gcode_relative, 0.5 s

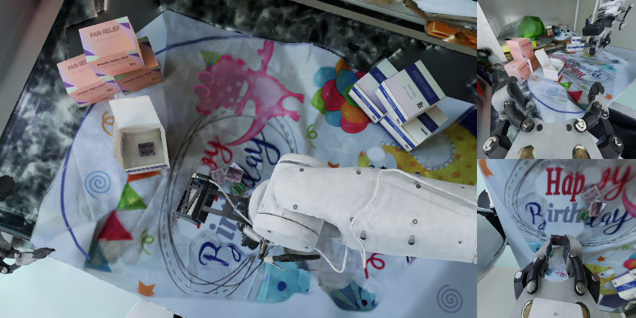R 282 -21 77, -3 22 -97, 96 -27 -9, 22. L 270 316 124, 62 -78 6, -78 -62 0, 120. Camera 217 -8 921, 20 1 -98, 7 -100 0

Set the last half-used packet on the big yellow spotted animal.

T1 G91 G1 X6.3 Y40.0 Z64.4 A17.8 B-0.6 C8.7 S0.0
